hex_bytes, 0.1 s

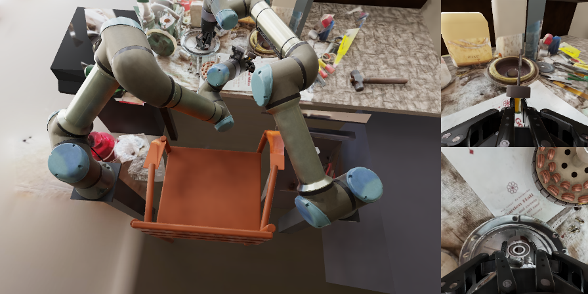R -62 936 972, -17 99 1, -64 -10 -76, 40. L 143 901 847, 48 50 72, 83 0 -56, 12. Camera 984, 1 91 41, 100 -1 0

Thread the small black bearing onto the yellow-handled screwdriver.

86A7C96AA7BE7D8815FFF800800800800800800FEB
